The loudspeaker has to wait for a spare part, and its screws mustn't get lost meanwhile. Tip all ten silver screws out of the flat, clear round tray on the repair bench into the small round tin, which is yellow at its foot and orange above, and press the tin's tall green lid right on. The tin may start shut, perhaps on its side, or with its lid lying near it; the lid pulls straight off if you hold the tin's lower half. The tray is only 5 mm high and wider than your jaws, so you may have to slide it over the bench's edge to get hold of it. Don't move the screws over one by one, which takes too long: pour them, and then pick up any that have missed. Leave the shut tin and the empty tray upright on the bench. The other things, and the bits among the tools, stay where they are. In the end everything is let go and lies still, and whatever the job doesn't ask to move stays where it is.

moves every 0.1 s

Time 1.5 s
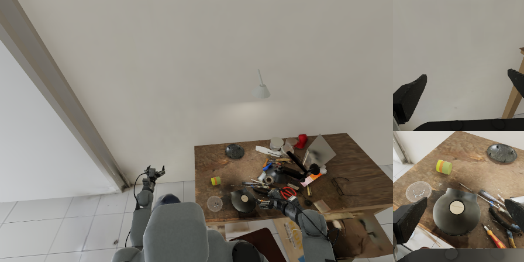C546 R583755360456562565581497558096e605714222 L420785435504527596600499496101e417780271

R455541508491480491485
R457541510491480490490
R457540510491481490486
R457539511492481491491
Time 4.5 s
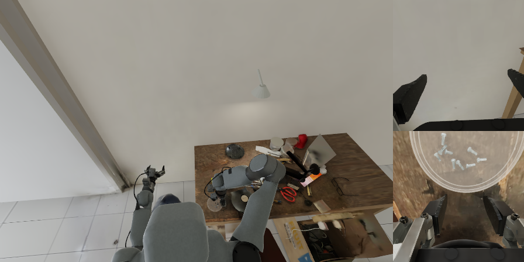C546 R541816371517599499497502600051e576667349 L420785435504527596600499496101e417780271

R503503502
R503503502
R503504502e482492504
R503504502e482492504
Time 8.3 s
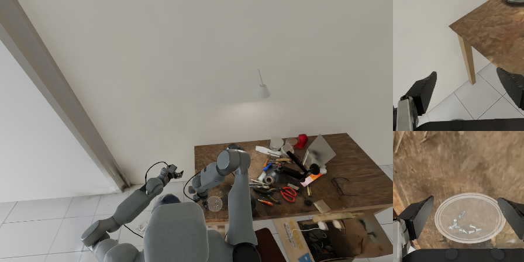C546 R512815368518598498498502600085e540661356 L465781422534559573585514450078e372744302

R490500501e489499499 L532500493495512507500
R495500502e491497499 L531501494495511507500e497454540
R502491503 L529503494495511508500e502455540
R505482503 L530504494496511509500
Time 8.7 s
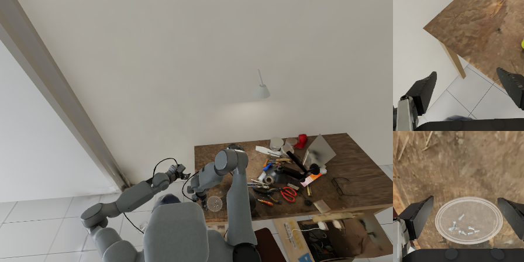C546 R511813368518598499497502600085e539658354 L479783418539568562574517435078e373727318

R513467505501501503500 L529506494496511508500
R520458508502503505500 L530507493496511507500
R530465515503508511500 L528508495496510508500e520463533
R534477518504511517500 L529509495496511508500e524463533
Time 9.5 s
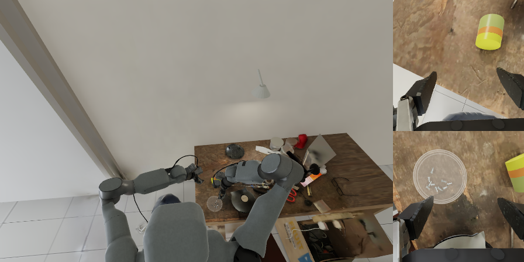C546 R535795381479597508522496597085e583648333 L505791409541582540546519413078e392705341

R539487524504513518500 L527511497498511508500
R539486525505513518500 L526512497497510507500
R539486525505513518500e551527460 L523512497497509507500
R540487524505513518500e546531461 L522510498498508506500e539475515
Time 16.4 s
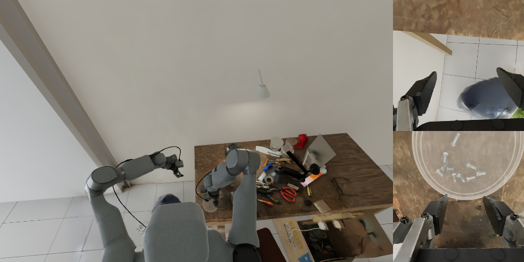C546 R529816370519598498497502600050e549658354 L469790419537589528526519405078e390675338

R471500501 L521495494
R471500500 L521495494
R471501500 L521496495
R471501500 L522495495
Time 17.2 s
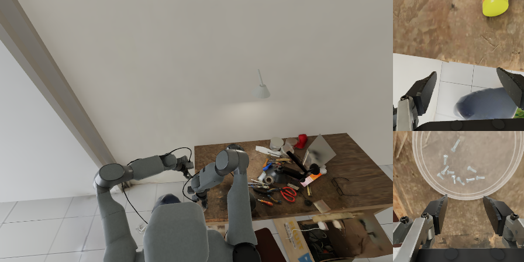C546 R511816368518598498497502600050e539661356 L487788415537588528526519405078e398674342

R492500502 L520501494
R497501502 L519502495
R502492503 L521503494
R504482503e502481492 L521505492
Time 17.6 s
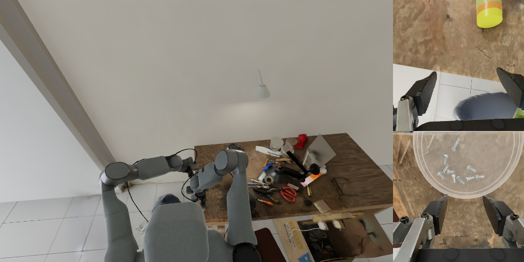C546 R510814368518598499497502600050e540659355 L495789413537588528526519405078e403674344

R513467506502501503500 L521505493
R522458509502503506500 L520505493e516499506
R533465516503508511508 L520506494e517499506
R537477521504511516508 L518506496
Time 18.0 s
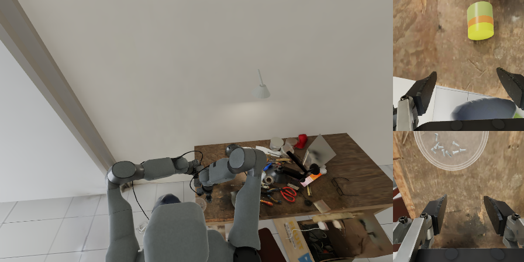C546 R518800373505600502503498600054e555648346 L504791410537589528526519405078e409675347

R542485520504513517513 L518506497
R541487520504513518509e565496469 L519508495
R539487521504513518511e563503466 L519508495
R542487523504513518508 L519508494
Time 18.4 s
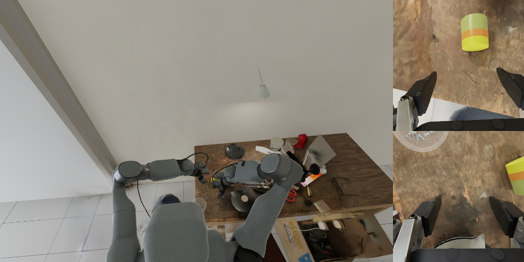C546 R533795381479597509521496598067e583648333 L512794408537589528526519405078e414678349

R540486525505513518511 L518508495
R541487525505514518508 L517508496
R540486525504513518511 L513507497
R542487525504513517508 L510505497
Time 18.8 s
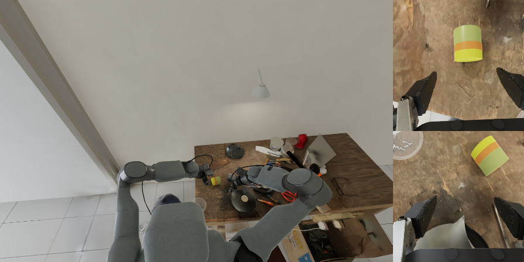C546 R548790390456587520539499592079e603656319 L519797406537589528526519405078e419681350

R534489522504510513508e534527470 L506503498
R525493516503508509500e525523477 L503502499
R511495510502504505500
R504496505
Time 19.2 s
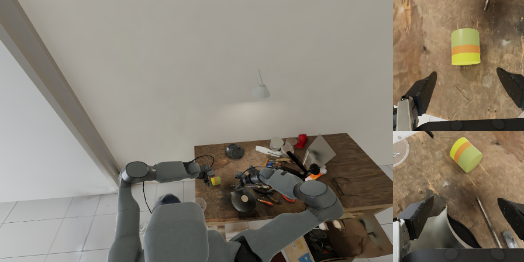C546 R556788394448582526547501588085e612663311 L520797406537588528526519405078e420681351

R501498502
R500499502
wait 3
L506511502
L513521504500501500500
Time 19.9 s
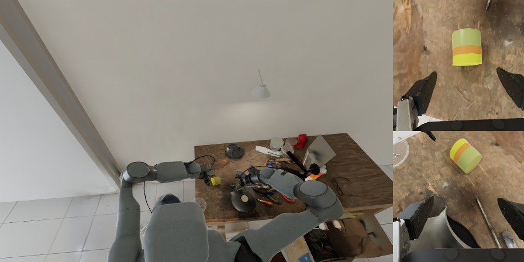C546 R556787395448581527547501588085e612663311 L522800406537589528526519405078e422684351

L517530505
L516532507
L512528507500500500495
L509522506500500500495
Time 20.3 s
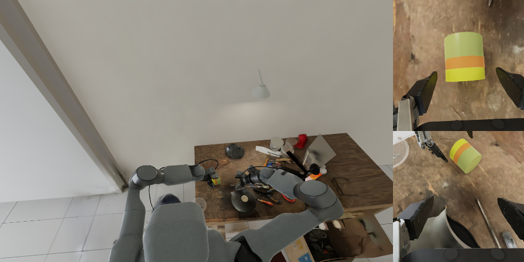C546 R556787395448581527547501588085e612663311 L527811409537589528524520405076e428694353

L505511504500500500495
L503503500499500499495
L501499500500500499495
L500499501500500500495
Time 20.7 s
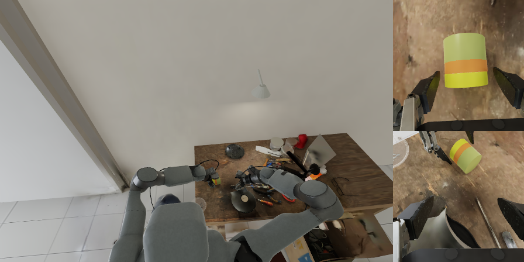C546 R556787395448581527547501588085e612663311 L528813409537589528524519405070e428699353

L500500500500500500495
L500500500500500500495
L500500500500500500495
L500500499500500500495
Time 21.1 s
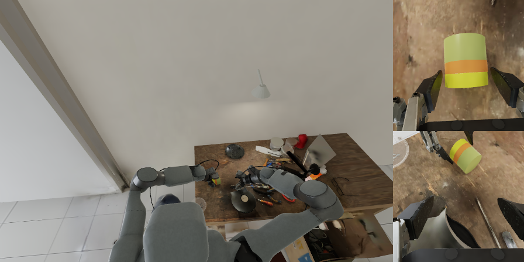C546 R556787395448581527547501588085e612663311 L528813410537589528525520405064e428699353

L500500499500500500495
L500500499500500500495
L500500499500500500495
L500500499500500500495
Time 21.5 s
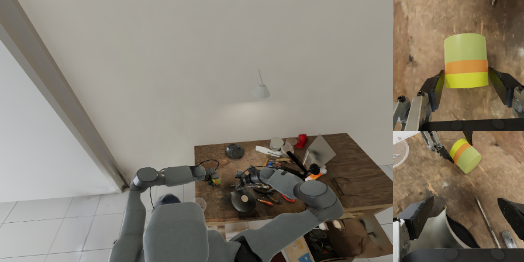C546 R556787395448581527547501588085e612663311 L528813410537589528525520405057e428699353

L500500499499500500495
L500501499499500500495
L500501500500500500495
L500500499500500500495
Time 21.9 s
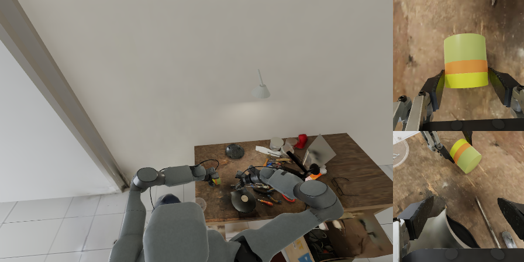C546 R556787395448581527547501588085e612663311 L528813410537589528525519405056e428700353

L500500499500500500508
hold
hold
hold
L499493499500500499500
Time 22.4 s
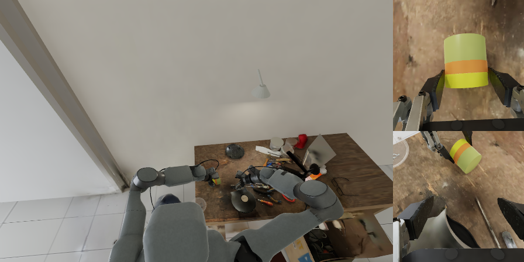C546 R556787395448581527547501588085e612663311 L528813409537589528525519405056e427700352

L499485500501500498500
L497481503505495490500
L497481504507490482500
L492490498507488476500
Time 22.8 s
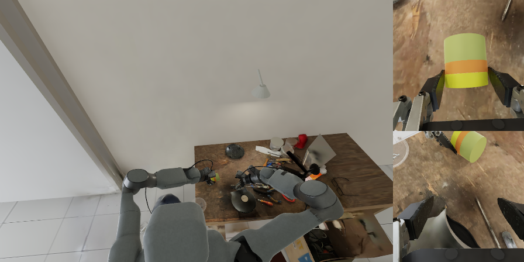C546 R556787395448581527547501588085e612663311 L527805413549578539538521410056e415703350

L495492495508487473500
L493499494507488472500
L494503494507489470500e465559468
L491509497506490472500e475562467
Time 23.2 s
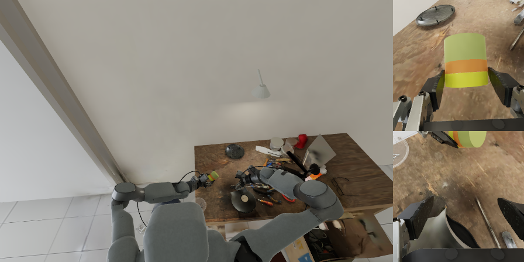C546 R556787395448581527547501588085e612663311 L525802413567547557560511421056e398722340

L490514497505491473500
R491502502500502500500 L493516500504494481500
R482504505500503500500 L494521500501496490500
R470506504500503500500 L497514502501498496500
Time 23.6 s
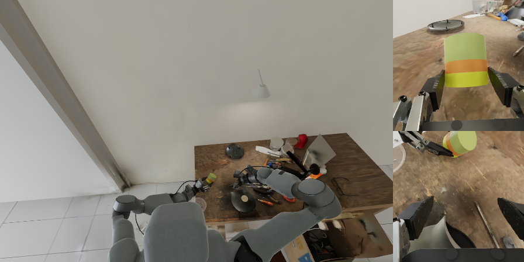C546 R552788397450581529550500586085e611663314 L523808413571528564567499426056e397737332

R467508505500504500500 L498511500
R463508503499504501500 L497509498
R464509504499504501500 L497509496
R464509504499504500500 L496511495
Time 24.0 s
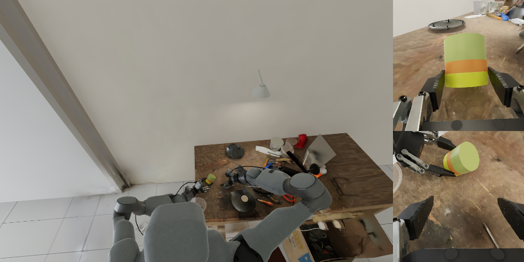C546 R539791401452581533557500582085e607664321 L522810413572526565567499426056e397739331

R465509504499505500500e491508518 L494513493
R464508504499504500500e491510518 L493516492
R464508504499504500500 L493516493
R468507504500503500500 L497508497
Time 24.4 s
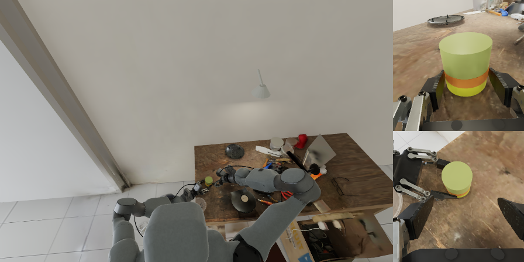C546 R525794404455581537563500578085e602667329 L520813411572526565567499426056e397741330

R473507502500503501500 L498504499e498504496
R485504500 L498504499e498504496
R494501498 L498504499
L498504499
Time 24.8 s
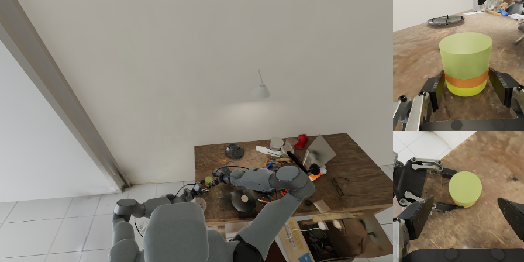C546 R520795405455581538565501576085e599669333 L520813411572526565567499426056e397742329

L498504499
L498504499
L498504499
L498504499
L499504499
R496508503 L499502499499500501490
R493516506 L500500499
R491522509500500499496
R490523510
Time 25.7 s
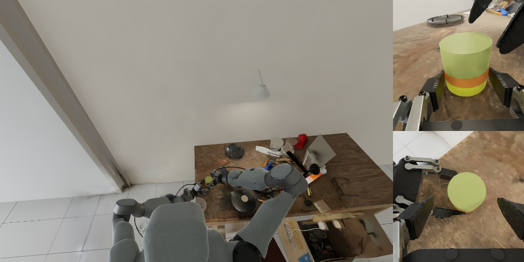C546 R517802407455581537565501576084e596672337 L520814411572527564567499426056e396741329

R490520509500499500490
R493517508500500500492
R497509505500500500460
R498503502500500500464
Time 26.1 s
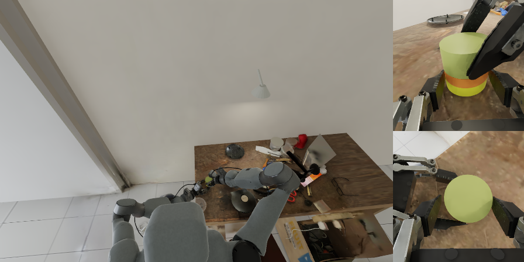C546 R515807410455581537565501576061e592675342 L520814411572527564567499426056e396741329

R500500501500500500475
R499500499500499500486
R499500499500499500486
R499500499500499500486
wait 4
R499495499
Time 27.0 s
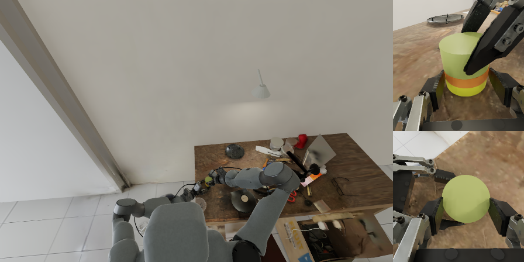C546 R515807410455581537564500577055e592675342 L520814411572527564567499426056e396741329

R499490500
R498480500
R497471502e512490487 L498501502
R496462502e515487482 L497500503501500500515
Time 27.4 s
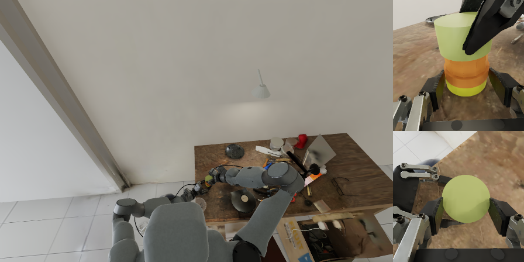C546 R515800409456582537564500577055e595671338 L521814410572528564567499425057e396741329

R498459501 L498500502501500500515
R513467493500494499490 L499498503501499499523
R529479484498488498490 L502495503501499499515
R545493479497486496490 L495490496501500499509
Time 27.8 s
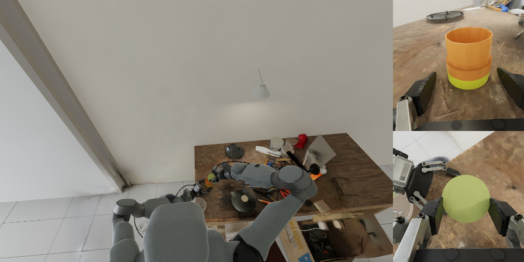C546 R522789404453583529553501585055e601666329 L519815409571529564567500426080e395741328

R549497480498485495490 L488485489
R550499480498485495490e519499476 L473480479502500499500
R549499480498485496490e518502477 L465475471504501500500
R537499486499490497490 L458477470513504506493
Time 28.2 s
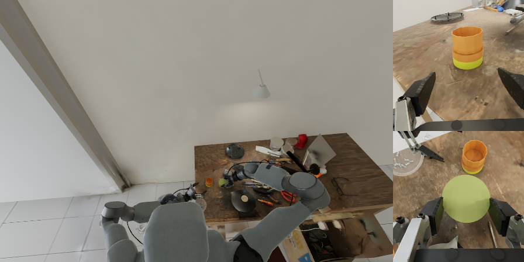C546 R540788394453587515532501595055e607665321 L506811400571528565566506425081e383736322

R527499491500493498490 L457479473521506511493e461484471
R512498495500496499490 L454483475524507513487e464487468
R506500500 L452486476525507514491
L459491475527509513487
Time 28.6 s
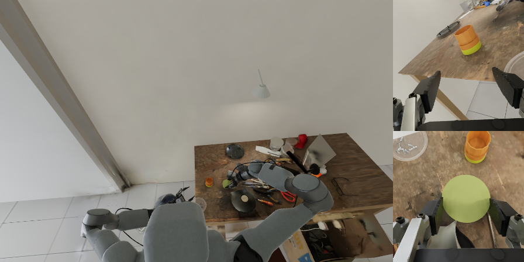C546 R545788392454588513527501596055e608664318 L486806389574519565551546428067e369730311

L467494475528511512491
L475502476528513511487
L480507477528514511491e497509487
L486511479528515510488e502514492
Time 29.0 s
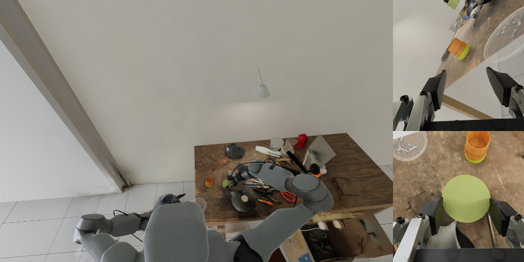C546 R545788392454588513527501596055e608664318 L477807377584507553527581448053e365730306

L489511481528515508492
L493513482528516508489
L494514481528516509493
L499515485525515508488
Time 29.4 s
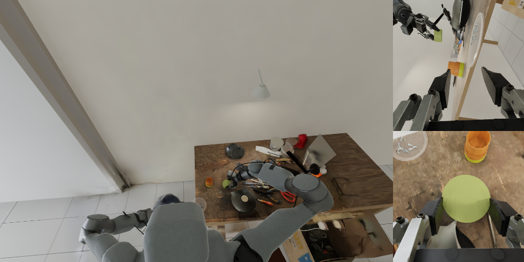C546 R545788392454588513527501596055e608664318 L475812367594499533507598482041e369735308

L504514488522513507491
L514510497514508505489
L519507504506504502493
L515501503502502500500
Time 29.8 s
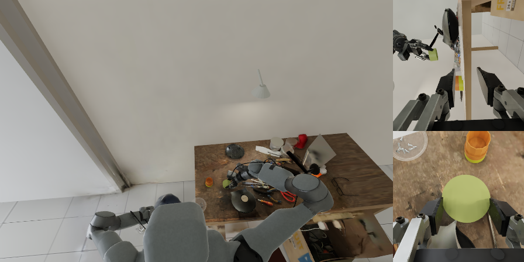C546 R545788392454588513527501596055e608664318 L480817365597500523501600499029e374738312

L505499502
L500498502
L501497502
L502497502
L502497502
L502497502
L502497502
L502497502
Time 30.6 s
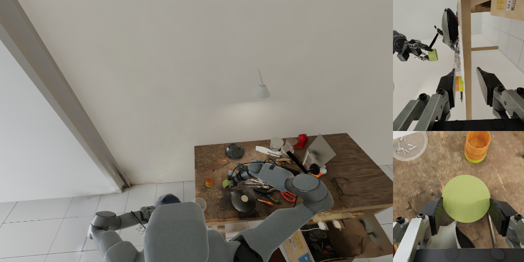C546 R545788392454588513527501596055e608664318 L480817365597500523500600499029e374738312

L502498501
hold
hold
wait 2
L506499501500497500500
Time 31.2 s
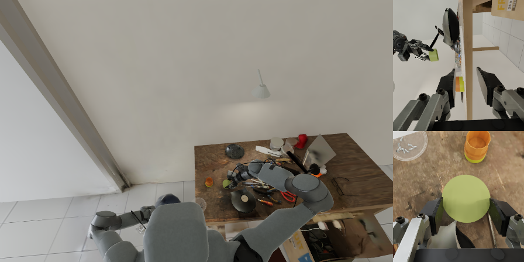C546 R545788392454588513528501596055e608664318 L481816366597500523500600499029e375738312

L512499501500493500500
L517497499500493499495
L518498499500494499495
L515497502500496499488
